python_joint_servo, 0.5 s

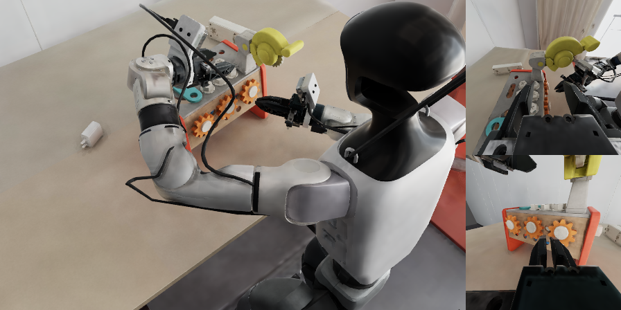R joints -14 -33 34 -22 31 0 -9, 307 -7 120, 78 63 3, 63 -78 -1, 7. L joints -80 64 -46 18 -63 28 -66, 341 71 244, 17 -93 -33, -98 -19 1, 47. Camera -220 415 780, 52 -35 -78, -55 -83 0
right.servo_j([-0.250, -0.580, 0.601, -0.380, 0.534, 0.002, -0.162])
right.gripper.move(0.007)
left.servo_j([-1.401, 1.121, -0.802, 0.312, -1.098, 0.491, -1.151])
left.gripper.move(0.047)

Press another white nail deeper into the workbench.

right.servo_j([-0.361, -0.375, 0.782, -0.313, 0.404, 0.077, -0.231])
right.gripper.move(0.006)
left.servo_j([-1.404, 1.121, -0.799, 0.322, -1.098, 0.485, -1.159])
left.gripper.move(0.048)
